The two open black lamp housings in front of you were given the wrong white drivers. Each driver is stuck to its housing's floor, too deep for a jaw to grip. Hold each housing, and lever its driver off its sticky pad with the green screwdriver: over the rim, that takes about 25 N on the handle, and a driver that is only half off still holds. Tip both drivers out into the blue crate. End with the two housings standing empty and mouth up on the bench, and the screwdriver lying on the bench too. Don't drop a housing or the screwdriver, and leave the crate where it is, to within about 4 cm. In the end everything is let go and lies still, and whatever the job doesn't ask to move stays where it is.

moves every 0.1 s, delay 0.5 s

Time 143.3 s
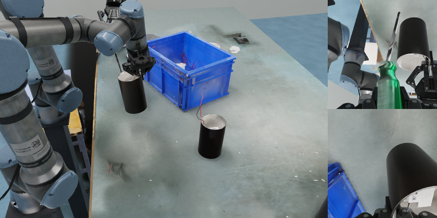C538 R475644495505596527408515464007 L445614519496567426600504498033

R565459562518466451493
R563473561523469450493
R561483559526471451493
R560489556530473452493
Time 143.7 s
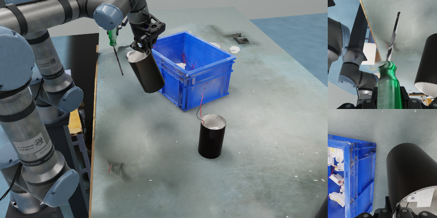C538 R485626503518593532432535436007 L445614521497567426600504499033

R558492555532474454493
R554497550535478455493
R550501546537480455493
R539510536540484456493
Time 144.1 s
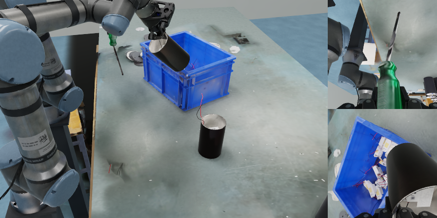C538 R503615521541572556479568429007 L445614521497567426600504499033

R530517527542487457493
R519525516544488458493
R511532509546490459493
R505532502540491465493
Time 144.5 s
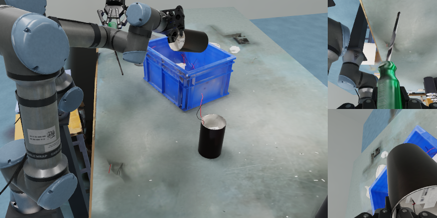C538 R516614536547536581520585450007 L445614521497567426600504499033

R501530498534493470493
R499523496523495480493
R499514496514497487493
R499507497508499493493
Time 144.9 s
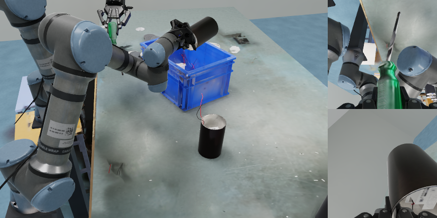C538 R524618543542492590552584484007 L445614521497567426600504499033

R500503498504499497493
hold
hold
hold
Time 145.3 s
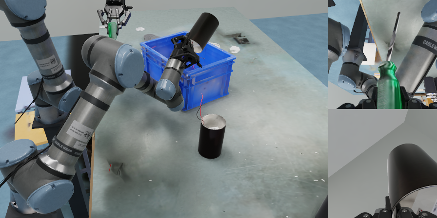C538 R525625543532460586570571508007 L445614521497567426600504499033

hold
hold
hold
hold
